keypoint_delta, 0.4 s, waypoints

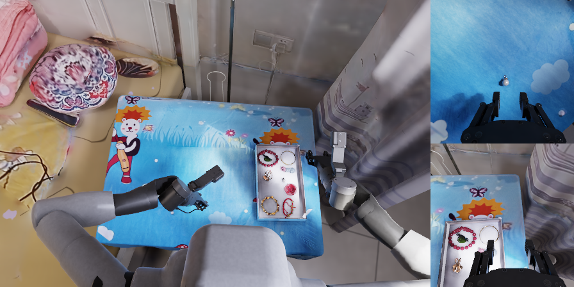R 360 1031 441, 5 67 75, 100 0 -6, 46. L -36 1161 317, 27 94 21, 62 0 -79, 29. Camera 1410, 1 91 42, 100 -1 0

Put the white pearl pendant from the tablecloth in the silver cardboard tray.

R500500500496500500505500500 L494499499502500499495500505
